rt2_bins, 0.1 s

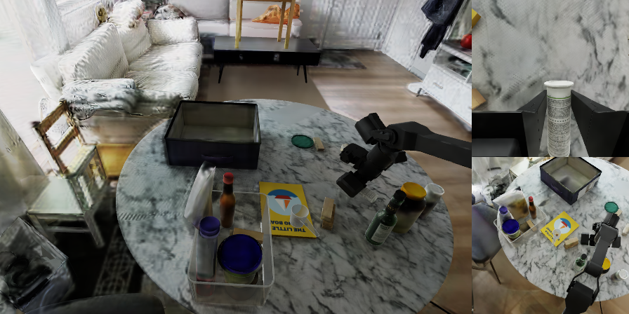R 507 -213 44, 27 -15 -95, -4 -99 14, 25. Camera 289 462 608, 59 -51 -62, -63 -77 4

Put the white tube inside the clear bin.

0 130 138 135 129 124 128 217
